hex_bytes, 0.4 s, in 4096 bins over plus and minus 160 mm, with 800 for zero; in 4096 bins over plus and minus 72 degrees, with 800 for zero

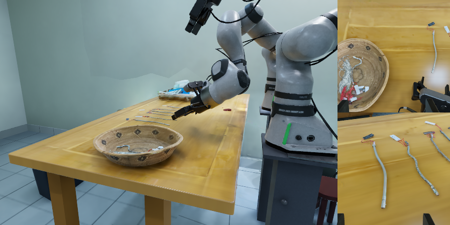R 45 260 971, -65 55 53, 63 0 77, 89. L 76 -89 792, -47 86 18, 34 -2 94, 89. Camera 315, 0 24 97, 100 0 0

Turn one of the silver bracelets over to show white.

82B7DF91180080080072B800800800800800800002
